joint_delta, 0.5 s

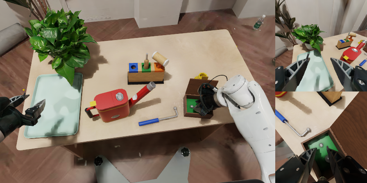R joints -81 -55 83 -98 -32 51 78, 417 -244 50, 24 29 -93, 76 -65 0, 29. L joints 65 31 -28 -119 -93 -14 -16, 391 388 267, 81 -32 -50, -36 -93 0, 59. Camera 93 63 817, 48 -4 -88, -8 -100 0

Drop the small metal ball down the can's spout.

R513479465553528479436499 L500500500500500500500501
